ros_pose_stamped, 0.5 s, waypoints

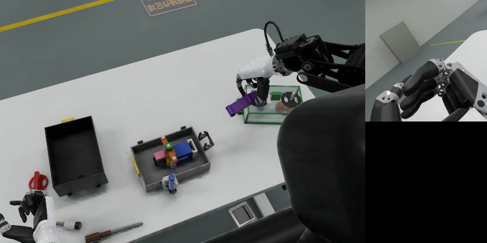R 454 -227 188, -22 47 -85, 97 22 -12, 31, tips -68 112 187, -76 167 204, -73 119 151, -92 124 140, -112 129 130. L 415 428 150, 56 83 -9, 69 -52 -50, 39, tips 48 109 185, 52 184 195, 53 126 143, 74 131 135, 94 134 126. Camera -26 173 968, 51 -22 -83, -39 -92 0
right_pose: {position: {x: 0.4540, y: -0.2268, z: 0.1878}, orientation: {x: -0.613, y: -0.743, z: -0.117, w: 0.243}}
right_gripper: {position: 0.0306}
right_thumb: {thumb_x: -0.0678, thumb_y: 0.1120, thumb_z: 0.1868}
right_index: {index_x: -0.0755, index_y: 0.1669, index_z: 0.2044}
right_middle: {middle_x: -0.0727, middle_y: 0.1191, middle_z: 0.1512}
right_ring: {ring_x: -0.0922, ring_y: 0.1237, ring_z: 0.1401}
right_little: {little_x: -0.1118, little_y: 0.1286, little_z: 0.1300}
left_pose: {position: {x: 0.4145, y: 0.4284, z: 0.1502}, orientation: {x: -0.718, y: -0.164, z: -0.493, w: 0.463}}
left_gripper: {position: 0.0391}
left_thumb: {thumb_x: 0.0485, thumb_y: 0.1094, thumb_z: 0.1851}
left_index: {index_x: 0.0519, index_y: 0.1841, index_z: 0.1954}
left_middle: {middle_x: 0.0531, middle_y: 0.1262, middle_z: 0.1434}
left_ring: {ring_x: 0.0740, ring_y: 0.1309, ring_z: 0.1349}
left_little: {little_x: 0.0944, little_y: 0.1344, little_z: 0.1263}

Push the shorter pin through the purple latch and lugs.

right_pose: {position: {x: 0.4540, y: -0.2268, z: 0.1878}, orientation: {x: -0.613, y: -0.743, z: -0.116, w: 0.243}}
right_gripper: {position: 0.0000}
left_pose: {position: {x: 0.3890, y: 0.3854, z: 0.0981}, orientation: {x: -0.820, y: -0.309, z: -0.408, w: 0.256}}
left_gripper: {position: 0.0445}
left_thumb: {thumb_x: 0.0485, thumb_y: 0.1095, thumb_z: 0.1851}
left_index: {index_x: 0.0520, index_y: 0.1839, index_z: 0.1954}
